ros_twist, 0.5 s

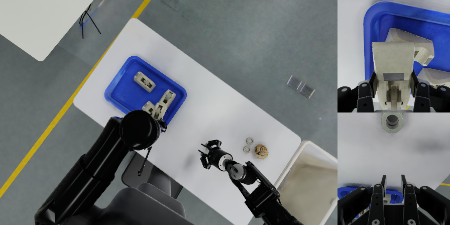R 280 -65 128, -6 42 -91, -99 -14 0, 29. L 276 202 129, 32 4 -95, -17 99 -1, 50. Camera 306 148 1003, 3 2 -100, 56 -83 0

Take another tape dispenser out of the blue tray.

right_twist: {linear: {x: 0.000, y: 0.000, z: 0.000}, angular: {x: 0.00, y: 0.00, z: 0.00}}
right_gripper: {position: 0.029}
left_twist: {linear: {x: -0.005, y: -0.079, z: -0.032}, angular: {x: -0.01, y: -0.01, z: -0.73}}
left_gripper: {position: 0.007}
